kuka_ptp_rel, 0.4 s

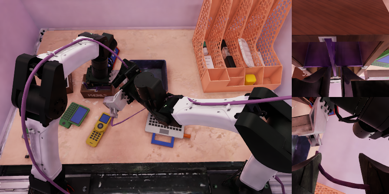R joints 53 107 59 30 12 -97, 376 73 170, 74 61 -30, 11 33 94, 68. L joints -19 126 100 -66 -10 73, 398 240 45, 0 20 -98, -100 2 1, 16. Camera -24 18 701, 48 -1 -88, -1 -100 0

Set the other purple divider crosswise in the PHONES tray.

R: GRIP(67.7)
L: PTP_REL {A1 3.88, A2 -2.48, A3 -2.53, A4 0.77, A5 -0.43, A6 5.80}
L: GRIP(16.8)
